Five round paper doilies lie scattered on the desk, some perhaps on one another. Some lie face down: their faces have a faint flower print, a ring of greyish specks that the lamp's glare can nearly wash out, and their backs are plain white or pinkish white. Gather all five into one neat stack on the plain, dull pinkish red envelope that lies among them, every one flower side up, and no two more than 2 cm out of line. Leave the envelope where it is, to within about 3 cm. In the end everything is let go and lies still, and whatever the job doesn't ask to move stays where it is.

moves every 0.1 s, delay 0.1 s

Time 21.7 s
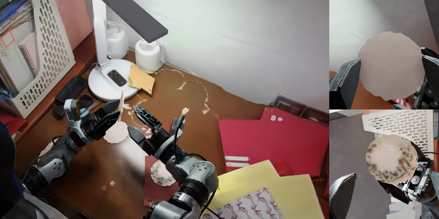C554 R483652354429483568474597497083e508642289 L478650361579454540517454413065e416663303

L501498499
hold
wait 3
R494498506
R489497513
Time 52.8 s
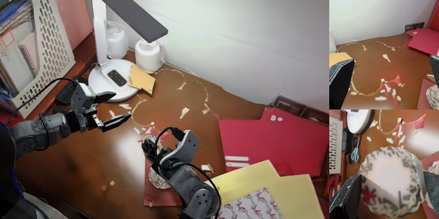C554 R498671341464559572567570475066e506653270 L478652365584518551553493416080e400652317

R500504470494506459490 L494501506500497509500
R499505470493507459490 L495499505500497504500
R502506471494507460490 L496496505
R504507473494507463490 L497495506
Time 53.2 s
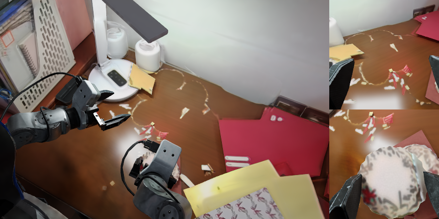C554 R498672331503572569590529466066e500657264 L477654365580529553555499417080e400650321

R506508476495504474490e493503481 L498494505
R507509479497502484490e500500479 L498494505
R506507486498502493490 L498496504
R502504494 L499497503
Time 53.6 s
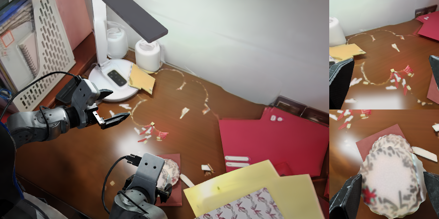C554 R500674323527571565592500461066e497658258 L476653366579529554556499417080e400650321

R500502498 L500498501
R500502498
R500502498
R500502498
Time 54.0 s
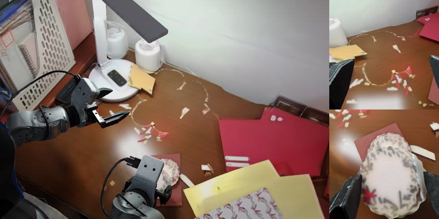C554 R500674323528571565592500461066e497658257 L476653367579529554557500418080e400650321

R501502498
R501502498
hold
hold
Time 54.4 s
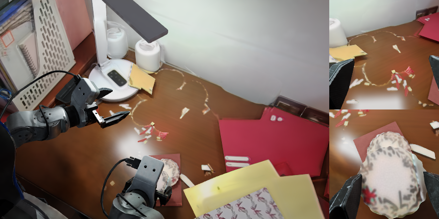C554 R500675322528571565592500461066e497658257 L476653367579529554557500418080e400650321

hold
hold
R503502509
R507503517500501500490
R511510526500502500490
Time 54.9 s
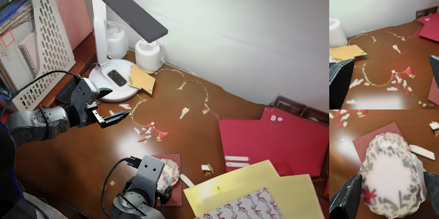C554 R501675324528571565592499460066e497658258 L476653367579528554557500418080e400650321

R513516530500504501490
R513522527500505500490
R511524522500505500490
R507520513500503500490
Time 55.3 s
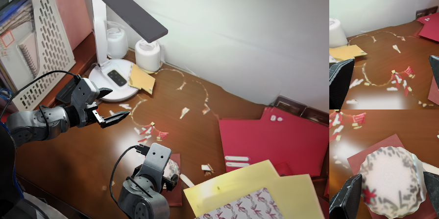C554 R504680333530571563590500457066e499657264 L476653367579528554557500418080e400650321

R505513508
R502505504
R502501502
R501499502501501499517
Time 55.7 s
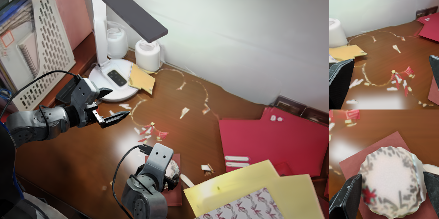C554 R505685335531571563589500455066e498657264 L476653367579528554557500418080e400650321

R502499501501501499517
R502496501500501500513
R501492501
R503479505502499499500
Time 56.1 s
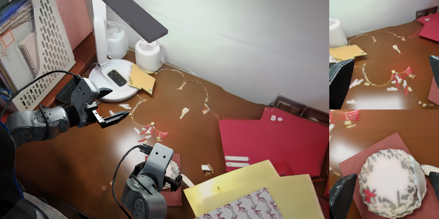C554 R506685335532571563589500455081e498657265 L476653367579528554557500418080e400650321

R505467510504499498500
R499452502511498495500
R492445490517497492500
R489452485516497493500
